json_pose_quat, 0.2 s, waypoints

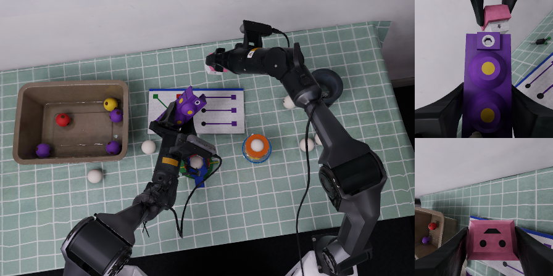R 506 -78 186, 42 52 -74, 6 -83 -55, 50. L 400 36 144, 93 -32 -16, -34 -66 -67, 49. Camera 123 6 1002, 22 -3 -97, -14 -99 0
{"right": {"position": [0.506, -0.078, 0.186], "rotation": [0.285, -0.933, 0.036, -0.215], "gripper": 0.050}, "left": {"position": [0.400, 0.036, 0.144], "rotation": [0.131, -0.656, 0.389, -0.633], "gripper": 0.049}}

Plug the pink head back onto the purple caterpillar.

{"right": {"position": [0.482, -0.079, 0.206], "rotation": [0.313, -0.928, 0.124, -0.159], "gripper": 0.039}, "left": {"gripper": 0.038}}
